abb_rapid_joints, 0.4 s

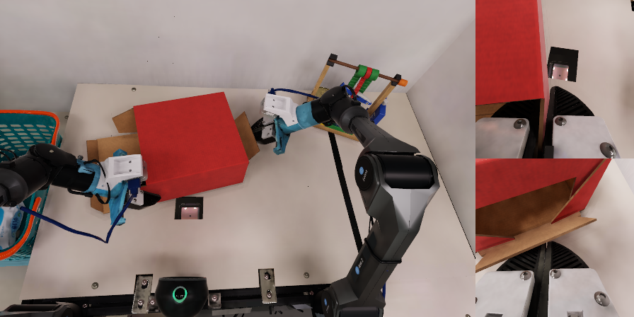R joints -3 119 -83 50 61 -108, 430 -136 54, 14 67 -73, 98 -18 2, 0. L joints -4 90 -43 -53 55 115, 253 116 62, 6 -66 -75, -99 -11 2, 4. Camera 2 -1 711, 47 -12 -88, -5 -99 10
T_ROB_R: MoveAbsJ [-3.4,118.7,-83.1,50.3,61.4,-107.9], vmax, fine, tool0;
T_ROB_R: g_MoveTo 0.0;
T_ROB_L: MoveAbsJ [-3.7,90.1,-43.1,-53.1,55.1,115.4], vmax, fine, tool0;
T_ROB_L: g_MoveTo 4.4;

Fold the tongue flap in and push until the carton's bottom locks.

T_ROB_R: MoveAbsJ [-2.6,119.1,-83.8,50.3,60.7,-107.9], vmax, fine, tool0;
T_ROB_L: MoveAbsJ [-3.7,90.1,-43.1,-53.1,54.8,115.2], vmax, fine, tool0;
T_ROB_L: g_MoveTo 0.0;
